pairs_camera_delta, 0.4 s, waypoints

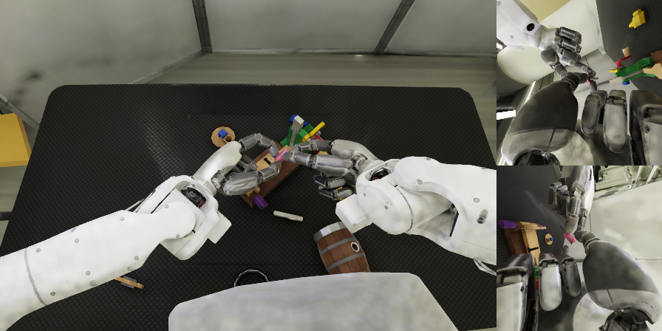R 77 -17 627, -94 -3 34, -34 14 -93, 29, tips -41 -78 199, -37 -113 198, -18 -77 99, 1 -78 93, 19 -85 82. L 54 -12 633, 96 1 29, -21 -68 70, 11, tips -42 88 192, -42 107 193, -21 74 101, -1 77 95, 18 83 84. Camera 786, 0 -42 -91

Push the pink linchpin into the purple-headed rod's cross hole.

R: position x=-5 y=-1 z=+1 rotation rx=+0.1 ry=-0.1 rz=+0.1 grip=+1 | L: position x=+0 y=+0 z=+0 rotation rx=+0.0 ry=+0.1 rz=+0.0 grip=-11 thumb thumb_x=+0 thumb_y=+0 thumb_z=+0 index index_x=+0 index_y=+1 index_z=+0 little little_x=+0 little_y=+0 little_z=+0
